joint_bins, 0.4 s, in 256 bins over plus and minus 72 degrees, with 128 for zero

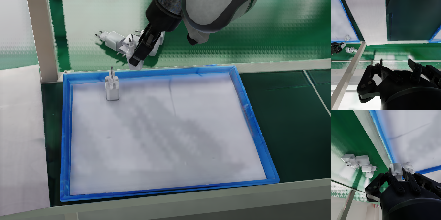R joints -33 43 55 -126 -37 162 -24, 526 -78 77, 9 41 -91, -93 37 8, 39. L joints 1 -64 7 -161 3 127 5, 352 435 404, 50 0 -87, 1 100 0, 88. Camera -241 30 706, 67 -17 -72, -16 -98 8

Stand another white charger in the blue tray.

120 136 133 124 125 131 111 0 128 128 128 128 128 128 128 255
